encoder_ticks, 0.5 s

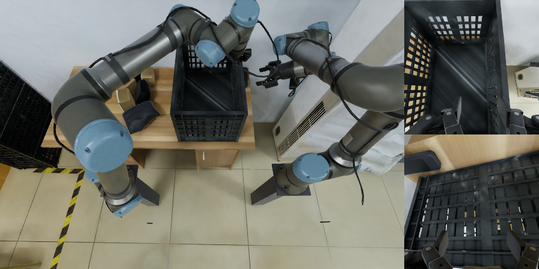R joints -78 -101 -100 -210 224 -43, 459 -269 235, 25 78 -57, -95 30 0, 88. L joints -138 -105 -71 -79 106 -46, 403 -107 386, 39 -1 -92, -2 -100 0, 57. Camera -227 4 992, 44 1 -90, 0 -100 -1
1162,894,908,-347,4601,1553,88,477,848,1245,1144,3259,1530,57

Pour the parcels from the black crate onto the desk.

1162,894,908,-347,4601,1553,88,490,881,1217,1144,3258,1542,57
